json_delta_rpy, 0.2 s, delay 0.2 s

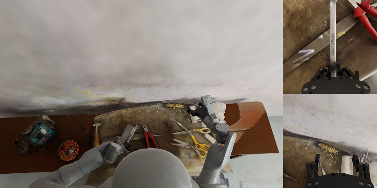R 459 -303 281, 77 24 -59, 29 -96 0, 69. L 305 100 79, 34 -22 -92, -52 -85 1, 10. Camera 61 15 1352, 42 -2 -91, -4 -100 0

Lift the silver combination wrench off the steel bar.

{"right": {"position": {"x": -9.1, "y": 20.5, "z": -14.8}, "rotation": {"roll": 0.1, "pitch": 1.6, "yaw": 0.3}}, "left": {"position": {"x": -2.9, "y": 9.9, "z": -0.4}, "rotation": {"roll": 0.8, "pitch": 0.2, "yaw": -4.9}, "grip": 0.00}}
